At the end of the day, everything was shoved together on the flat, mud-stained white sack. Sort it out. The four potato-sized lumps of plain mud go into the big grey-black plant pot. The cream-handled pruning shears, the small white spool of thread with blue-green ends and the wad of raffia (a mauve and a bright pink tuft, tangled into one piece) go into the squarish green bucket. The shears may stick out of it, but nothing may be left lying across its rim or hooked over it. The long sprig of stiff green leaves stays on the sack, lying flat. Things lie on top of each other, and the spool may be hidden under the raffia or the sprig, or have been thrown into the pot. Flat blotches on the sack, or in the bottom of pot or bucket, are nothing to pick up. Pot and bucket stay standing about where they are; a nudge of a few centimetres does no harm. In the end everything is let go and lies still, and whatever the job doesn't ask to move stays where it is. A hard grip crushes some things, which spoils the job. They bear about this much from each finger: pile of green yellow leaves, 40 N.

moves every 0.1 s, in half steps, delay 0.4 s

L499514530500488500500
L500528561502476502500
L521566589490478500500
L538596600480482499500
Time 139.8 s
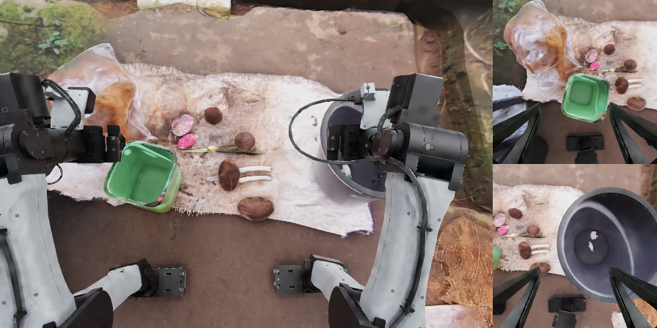C570 R557637314500589546600500500098 L426638314501588547600499499098

L548614599472486497500
L551618594470488497500
L550616588468488499500
L551610584466488498500
L550598586465490500500
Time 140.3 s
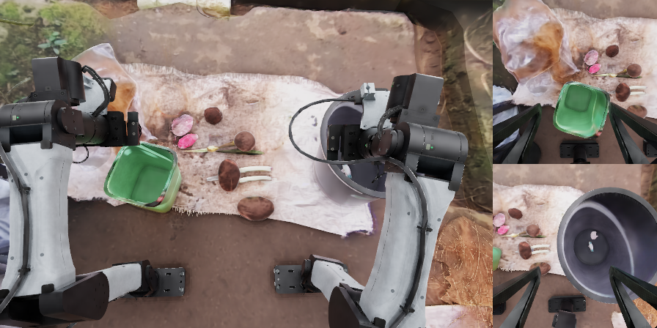C570 R557637314500589546600500500098 L431649326500592539600499504098

L549596579465490502500
L545590570467492503500
L541586560467494503500
L530566552475494502500
L525552547484494501500
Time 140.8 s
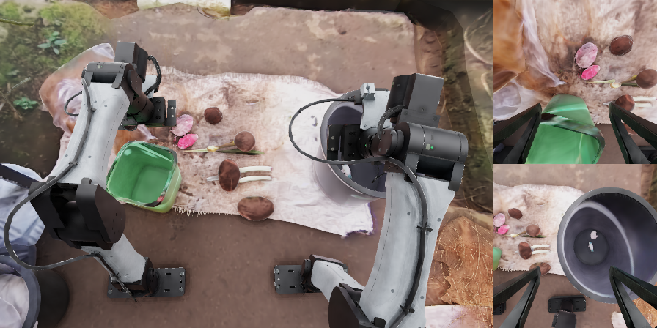C570 R557637314500589546600500500098 L444676347501599514600498507098

L517532529489496502500
L513520520494498501500
L508512501492498501500
L504510490492498501500
L501510482489498502500
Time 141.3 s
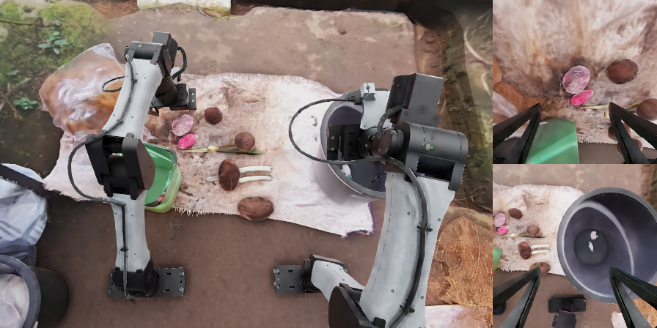C570 R557637314500589546600500500098 L451691364500600506600499508098

L501510482489498502500
L501510482489498502500
L501510482489498502500
L502508486492498501500
L501506492
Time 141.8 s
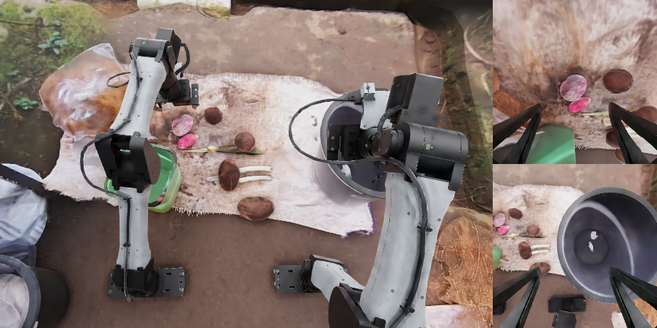C570 R557637314500589546600500500098 L451691366501600507600499508098

L501502496
hold
hold
hold
hold
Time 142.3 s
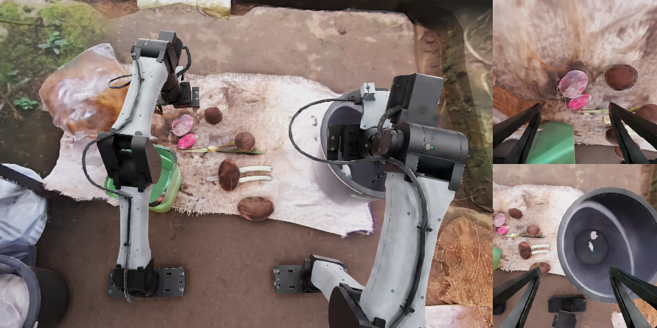C570 R557637314500589546600500500098 L452692364500600502600500509098

L503508529514500498500
L505516556527500496500
L502542547523500498500
L500548535519498497500
L498550514512498498500
L496546501508500499500
L495528495506500499500
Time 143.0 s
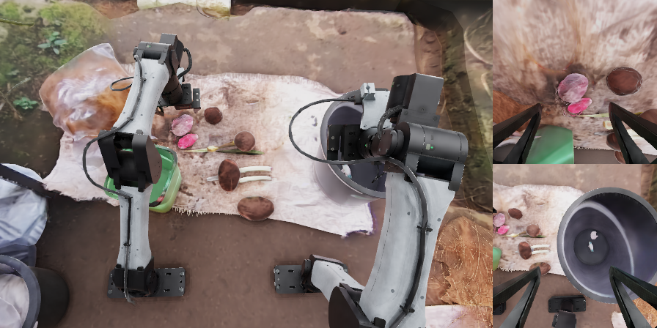C570 R557637314500589546600500500098 L452699366500600503600499509098

L495512495506500499500
L500500500500500500500
hold
hold
hold
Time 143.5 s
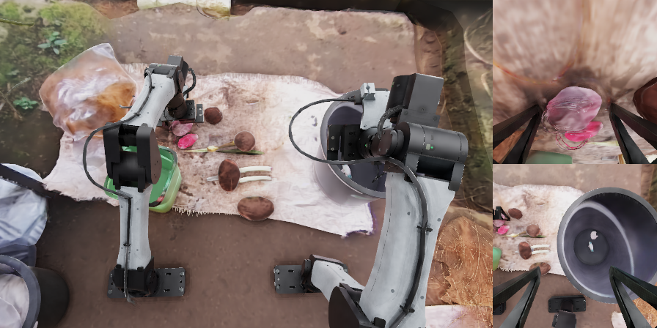C570 R557637314500589546600500500098 L452713363500600499600500510098

L498504498
L500504498
hold
hold
hold
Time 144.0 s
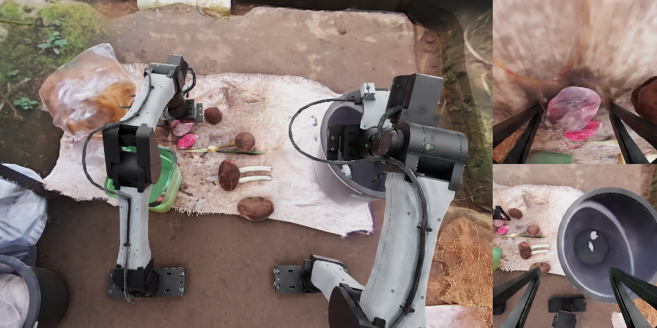C570 R557637314500589546600500500098 L452713363500600499600500510098

hold
L500498502500500500460
L500496502500500500460
L500496500500500500460
L500500498500500500460
L498500498500500500460
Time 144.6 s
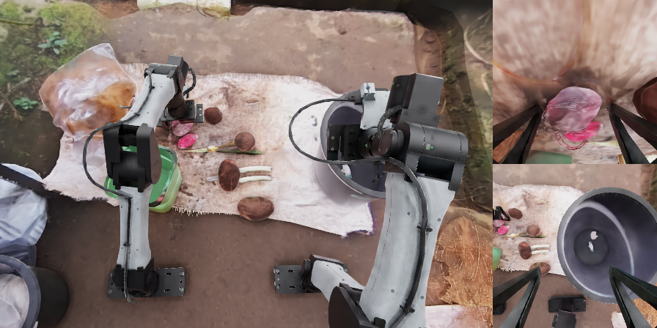C570 R557637314500589546600500500098 L452713363500600499600500510081

L500500498500500500460
hold
hold
L496470477491502503490
L491440456481506503490
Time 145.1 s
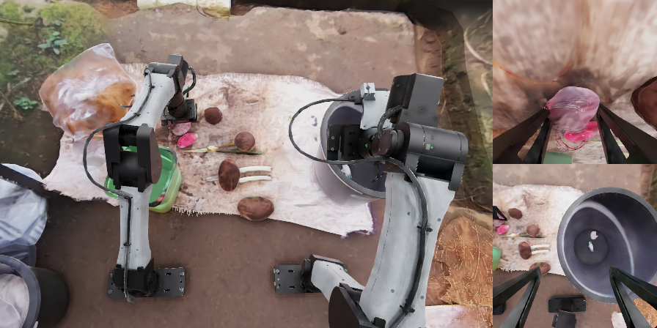C570 R557637314500589546600500500098 L452713363500600499600500510063

L493390479497510504490
L496350511520516501490
L497326518536522500490
L500300512547526500490
L499280504559530498490
L500278500565532497490
L493304472563532497490
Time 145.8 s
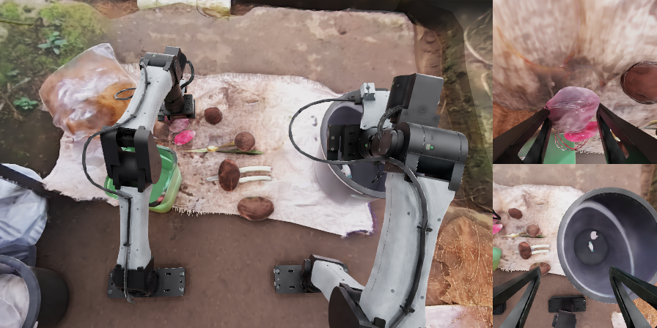C570 R557637314500589546600500500098 L451700362499600499600501506063

L487328457561530496490
L481372434552528495490
L478394427550528494490
L468424426548524494490
L468442426548522494490
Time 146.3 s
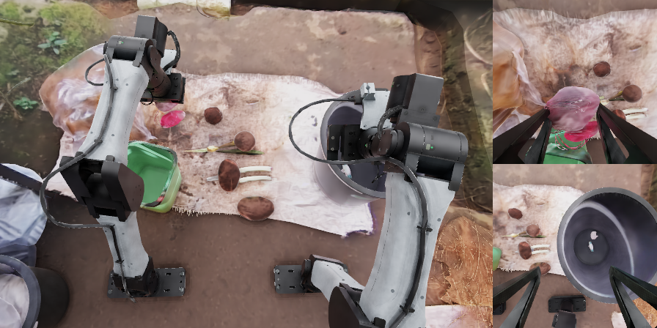C570 R557637314500589546600500500098 L451664356503595530599500490063

L469466432547520496490
L469480442549516496490
L471508457545512499490
L470528471541508499490
L477548490536506500490
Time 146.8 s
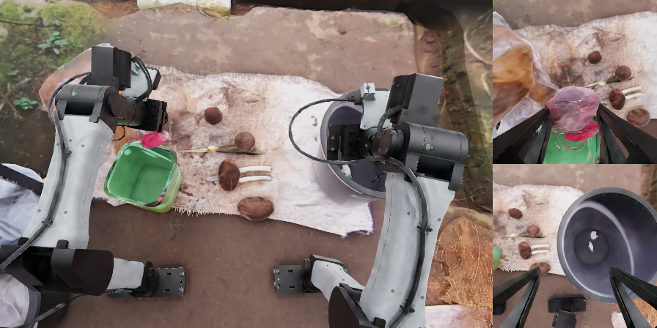C570 R557637314500589546600500500098 L445655335511588547598499479063

L481558503534504502490
L488566512530504503490
L489570514526504502490
L491554527526502502490
L494540535526502502490
